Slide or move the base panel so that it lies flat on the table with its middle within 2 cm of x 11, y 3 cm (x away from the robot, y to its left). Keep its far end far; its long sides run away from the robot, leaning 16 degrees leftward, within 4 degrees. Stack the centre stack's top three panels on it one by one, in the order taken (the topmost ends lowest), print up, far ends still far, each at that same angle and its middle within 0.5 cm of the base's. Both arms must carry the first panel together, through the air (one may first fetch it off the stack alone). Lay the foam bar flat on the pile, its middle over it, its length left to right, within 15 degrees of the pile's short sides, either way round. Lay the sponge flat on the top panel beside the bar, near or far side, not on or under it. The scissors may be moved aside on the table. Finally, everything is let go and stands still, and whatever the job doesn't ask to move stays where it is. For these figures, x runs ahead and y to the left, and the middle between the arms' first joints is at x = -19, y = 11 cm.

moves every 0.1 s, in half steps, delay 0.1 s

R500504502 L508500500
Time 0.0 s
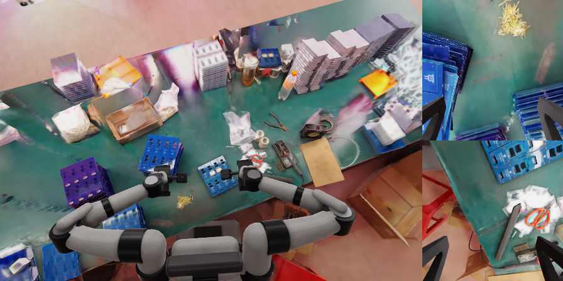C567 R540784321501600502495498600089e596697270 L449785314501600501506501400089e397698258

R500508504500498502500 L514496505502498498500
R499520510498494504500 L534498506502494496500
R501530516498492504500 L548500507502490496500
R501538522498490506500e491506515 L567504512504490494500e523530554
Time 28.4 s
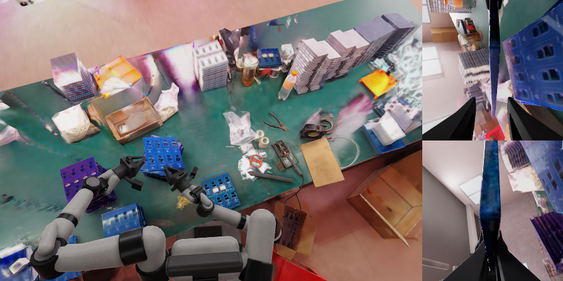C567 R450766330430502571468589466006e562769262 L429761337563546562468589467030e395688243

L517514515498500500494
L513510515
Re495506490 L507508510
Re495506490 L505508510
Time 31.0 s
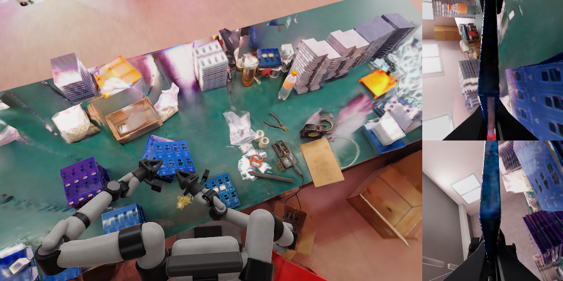C567 R464766325428507569475590464006e576763256 L449766335564543563475590464006e394692244

R566506474497496492494e575434491 L562508472499496492495
R568508472497496490494e589390522 L564512470499496492495
R568508474499496490494 L562512470499496492495
R569506478501494488494 L564510472499496490495
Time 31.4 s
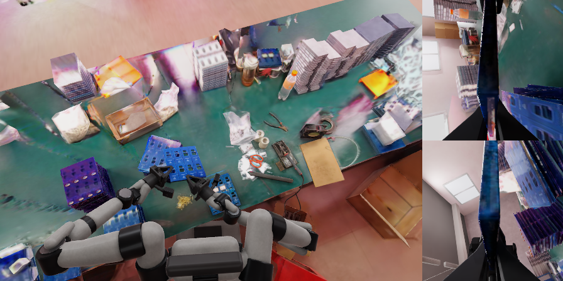C567 R476768319426513566480590461006e590748256 L460769329565542564481590461006e394695244

R569504482503494488494e547364511 L562510476501496490495
R567512478501496488494 L562516472501496490495
R568518474499496488494 L562522470499496490495
R566520476499498490494 L562524472499496490495
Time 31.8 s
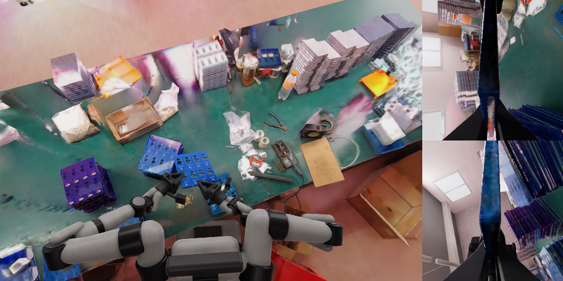C567 R489770313425518563488591459006e600722259 L473773323565538566488591459006e393701246

R563524478499498490494 L560528472499496490495
R562528476499496490494 L558532472499496490495
R560530476499496490494 L556534469499496490495
R556534475499496490494 L552540471499496490495
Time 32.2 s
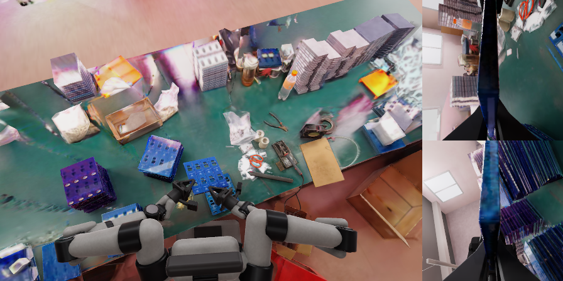C567 R500775308424524560495590458006e602709255 L484779317565535567495590458006e394713250

R552540475499496490494 L548546471497496490495
R548542475499496490494 L546550469497496492495
R542546475499496492494 L542554469497496492495e519586487
R540552474497498492494 L538560470497496490495e522588475
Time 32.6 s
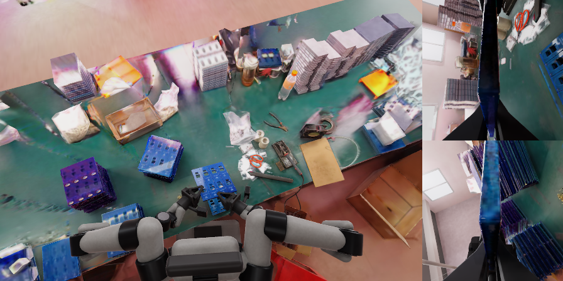C567 R509783303423529557502590457006e603703253 L494788311565531569502590457006e397727252

R538554476497498490494 L536566468495496490495
R523532487498498494494 L521538479496498494495
R517534491500498496494 L517538485498496494495
R519548491500498492494 L517552485500496494495e523566451
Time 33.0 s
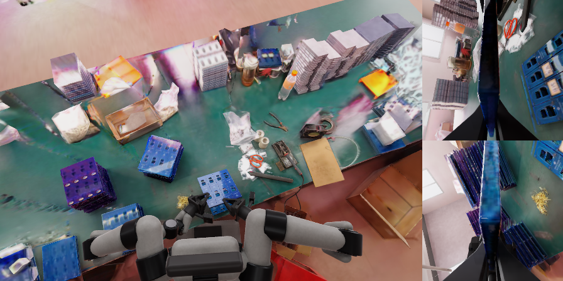C567 R515793298424535555508589455006e603705253 L499798306565529570508589455006e402741247

R521562481499498490494 L522572473497496492495
R513538487496498494494 L513546479494498494495
R506538492498498496494e495520510 L509544487496496494495
R508550497500498494494 L507554488498496494495e534554438
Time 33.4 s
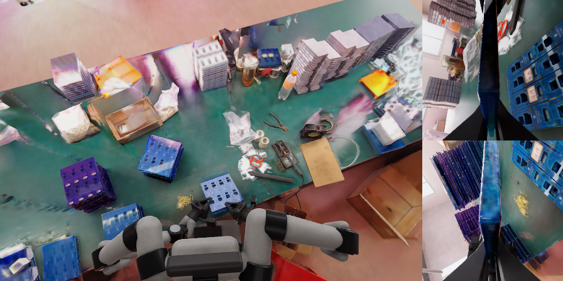C567 R518802295424539552514588454006e603710254 L502809302565527571514588454006e406752239

R508546495500498494494 L507550484498496494495
R504536492498498494494 L507542482496496494495
R502534494498498494494 L505540488498496494495
R500530500 L502534494
